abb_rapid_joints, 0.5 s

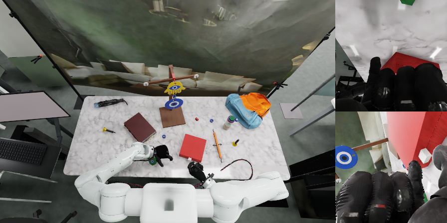R joints -43 -22 -42 -116 -139 59 28, 242 -174 80, 63 -14 -76, -60 -72 -36, 25, tips -23 -148 181, -18 -172 175, -14 -128 91, -2 -131 77, 6 -133 70. L joints 70 -41 -33 -106 52 -32 -13, 266 32 71, -52 -15 -84, 59 -78 -22, 58, tips -52 129 199, -34 193 200, -29 126 96, -17 127 82, -2 122 75. Camera -26 -5 1291, 49 2 -87, 1 -100 -1
T_ROB_R: MoveAbsJ [-43.4,-22.3,-42.0,-115.8,-139.5,59.3,28.4], vmax, fine, tool0;
T_ROB_R: g_MoveTo 25.1;
T_ROB_R: Set_thumb [-23.2,-147.5,181.2];
T_ROB_R: Set_index [-17.7,-172.2,175.0];
T_ROB_R: Set_middle [-13.6,-127.5,90.8];
T_ROB_R: Set_ring [-2.1,-131.0,76.9];
T_ROB_R: Set_little [6.1,-132.6,70.4];
T_ROB_L: MoveAbsJ [70.1,-40.8,-33.3,-106.3,52.4,-32.4,-13.2], vmax, fine, tool0;
T_ROB_L: g_MoveTo 58.0;
T_ROB_L: Set_thumb [-52.0,128.6,198.5];
T_ROB_L: Set_index [-33.6,193.0,200.1];
T_ROB_L: Set_middle [-28.9,126.1,96.3];
T_ROB_L: Set_ring [-17.1,126.8,81.6];
T_ROB_L: Set_little [-2.2,122.1,74.7];

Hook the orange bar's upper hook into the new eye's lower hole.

T_ROB_R: MoveAbsJ [-83.4,-18.4,1.2,-114.0,-131.9,59.4,12.7], vmax, fine, tool0;
T_ROB_R: g_MoveTo 27.9;
T_ROB_R: Set_thumb [-22.7,-147.8,181.1];
T_ROB_R: Set_index [-17.4,-171.7,174.7];
T_ROB_R: Set_ring [-2.1,-131.0,77.0];
T_ROB_L: g_MoveTo 59.9;
T_ROB_L: Set_thumb [-51.1,129.3,198.4];
T_ROB_L: Set_index [-33.3,192.7,200.0];
T_ROB_L: Set_little [-2.1,122.1,74.8];
